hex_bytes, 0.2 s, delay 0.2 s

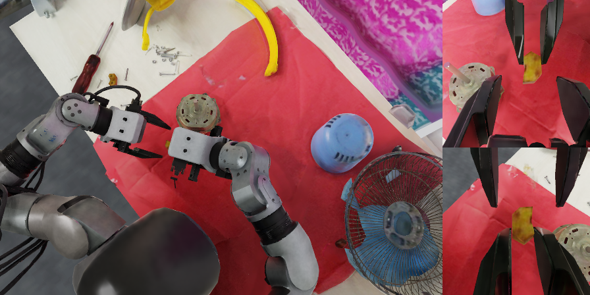R -77 802 178, -71 65 26, 27 -9 96, 16. L -113 796 190, 82 55 -19, -30 11 -95, 49. Camera 949, 0 98 22, 100 0 0

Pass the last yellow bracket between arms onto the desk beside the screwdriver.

800800800800800800FFF7FA80A83880A7FD7FE956
